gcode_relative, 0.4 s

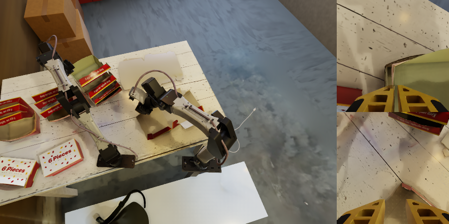R 228 104 221, 20 66 -73, 95 -31 -1, 20. L 466 545 164, 43 16 -89, 67 -71 19, 2. Camera -195 -41 989, 46 0 -89, 3 -100 2

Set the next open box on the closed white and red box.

T1 G91 G1 X0.0 Y0.0 Z0.0 A0.0 B0.0 C0.0 S20.4
T2 G91 G1 X0.6 Y0.2 Z1.8 A-0.1 B0.1 C0.1 S0.0
